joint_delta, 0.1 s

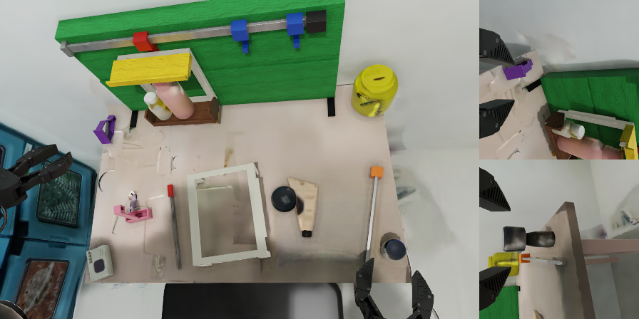R joints 73 -30 3 -118 150 23 31, 163 -359 93, 83 -23 -50, 26 96 -1, 76. L joints 48 63 21 -106 51 6 -17, 410 403 159, 73 -34 -59, -42 -91 0, 48. Camera 150 -205 829, 32 21 -93, 3 -98 -21

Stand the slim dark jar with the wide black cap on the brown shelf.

R466498500508479479499501 L500500500500500500500501
